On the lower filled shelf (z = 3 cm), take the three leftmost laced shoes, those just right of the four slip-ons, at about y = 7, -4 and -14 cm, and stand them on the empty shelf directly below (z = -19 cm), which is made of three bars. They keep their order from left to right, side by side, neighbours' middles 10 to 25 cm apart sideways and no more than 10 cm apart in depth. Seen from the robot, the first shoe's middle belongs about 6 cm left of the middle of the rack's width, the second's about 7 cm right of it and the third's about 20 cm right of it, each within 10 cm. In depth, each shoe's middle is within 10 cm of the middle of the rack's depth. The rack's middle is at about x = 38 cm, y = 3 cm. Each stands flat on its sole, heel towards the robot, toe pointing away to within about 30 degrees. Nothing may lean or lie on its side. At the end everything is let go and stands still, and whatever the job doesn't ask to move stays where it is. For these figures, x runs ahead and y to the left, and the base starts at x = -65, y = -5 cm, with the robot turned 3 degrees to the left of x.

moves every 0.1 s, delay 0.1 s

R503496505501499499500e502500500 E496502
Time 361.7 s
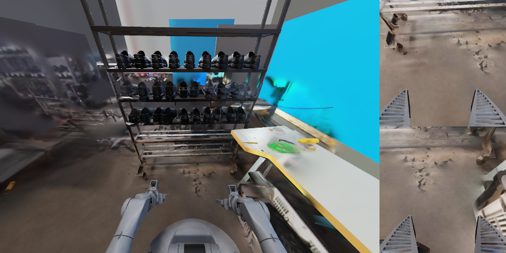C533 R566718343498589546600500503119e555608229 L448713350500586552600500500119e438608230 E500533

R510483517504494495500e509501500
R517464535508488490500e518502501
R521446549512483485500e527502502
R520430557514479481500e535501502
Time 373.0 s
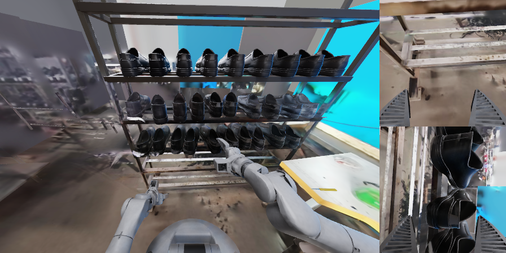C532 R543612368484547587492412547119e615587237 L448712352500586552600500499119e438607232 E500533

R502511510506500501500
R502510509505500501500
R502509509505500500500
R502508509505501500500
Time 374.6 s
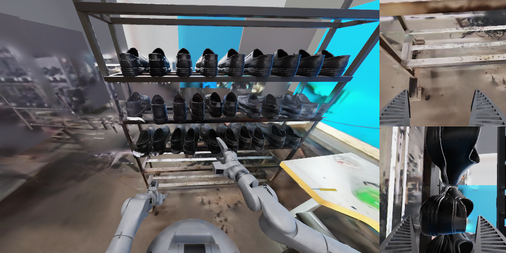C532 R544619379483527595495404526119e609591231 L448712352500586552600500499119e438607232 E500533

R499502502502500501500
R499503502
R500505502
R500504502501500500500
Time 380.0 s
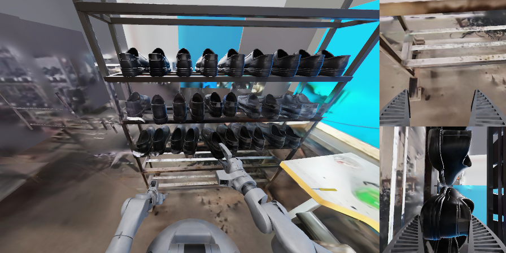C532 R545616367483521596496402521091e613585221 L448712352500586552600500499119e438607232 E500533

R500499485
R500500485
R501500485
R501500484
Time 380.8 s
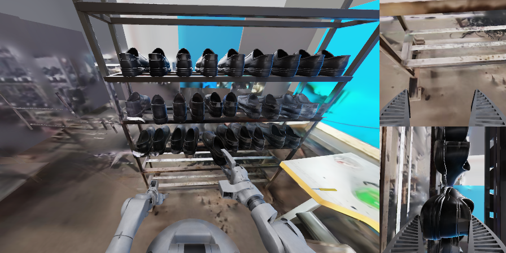C532 R546616355483521596496402521091e616579213 L448712352500586552600500499119e438607232 E500533

R499501484
R498502484500502501490
R498501484
R499501484
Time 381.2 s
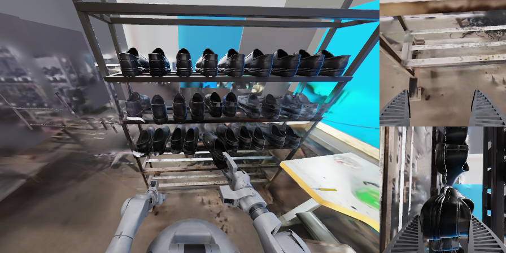C532 R546616350484521597496402520091e616578210 L448712352500586552600500499119e438607232 E500533

R499501483499501500490
R498501484
R499502485
R499502484499501501490
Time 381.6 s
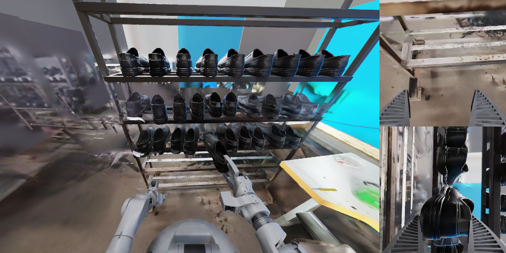C532 R546615344486521597496402520091e615576206 L448712352500586552600500499119e438607232 E500533

R498501483
R498501484500501500490
R499501484
R499502484499501500490
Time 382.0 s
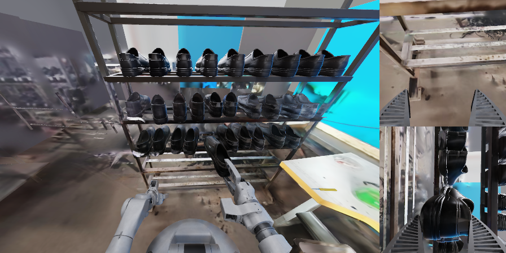C532 R546615339487520597497402520091e615574203 L448712352500586552600500499119e438607232 E500533

R499503483e494495486
R499502485499501501490
R498502485
R498502484500501500490
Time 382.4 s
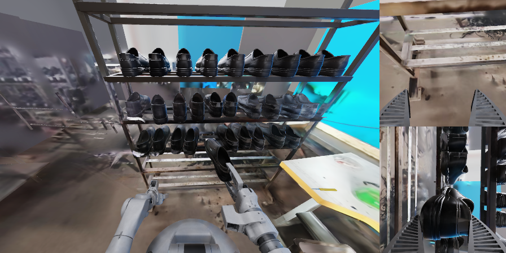C532 R546616333488521597497402521091e613571198 L448712352500586552600500499119e438607232 E500533

R498503483
R499503484499502500490
R499503484
R500504483
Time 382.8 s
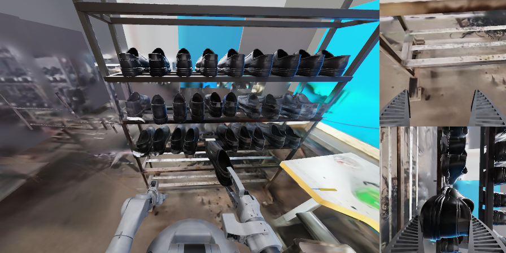C532 R545616327490521597497402520091e612570194 L448712352500586552600500499119e438607232 E500533

R499503483500501500490
R499503485e491494485
R498507488499501500490e488497485
R495512489
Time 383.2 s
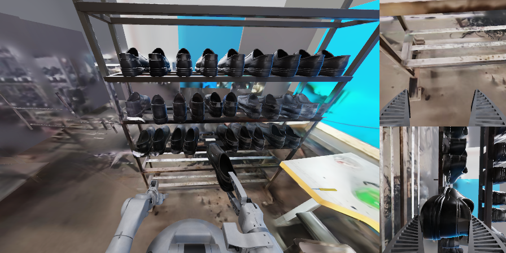C532 R546617322491520597497402520091e610567190 L448712352500586552600500499119e438607232 E500533

R495514491499501501490
R494514491
R495515491499501501490
R494514491500502500490
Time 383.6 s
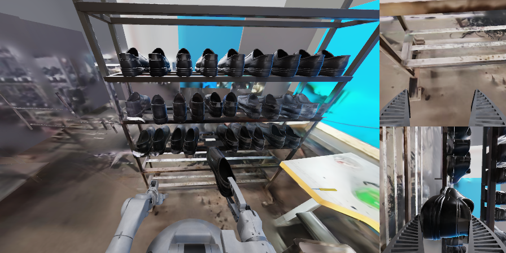C532 R545621318492521598498402521091e606568187 L448712352500586552600500499119e438607232 E500533

R494514491
R496508495
R496510498
R495515499
